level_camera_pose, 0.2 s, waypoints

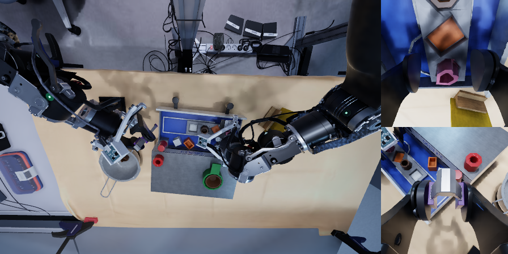R -124 367 -166, 53 54 -66, -78 -1 -63, 33. L 104 496 -191, -9 100 0, 12 1 99, 59. Camera 553, -2 95 -32, 100 2 0
R469592209553554434422499437033 L526624202491600500512501599059

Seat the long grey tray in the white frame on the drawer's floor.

R469592209553554434422499437031 L526624202491600501512500599061
